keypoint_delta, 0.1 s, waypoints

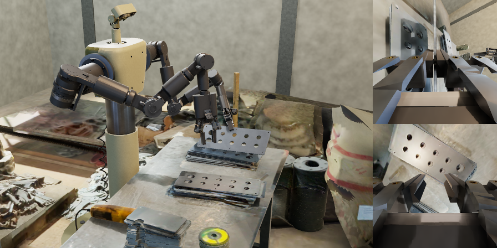R 95 680 1655, 11 99 -12, -96 7 -27, 35. L 228 755 1990, 14 47 -87, -31 -81 -49, 4. Camera 900, 0 34 94, 100 0 0

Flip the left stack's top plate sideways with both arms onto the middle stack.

R512472532488501489495497496 L516456467493515506495505503
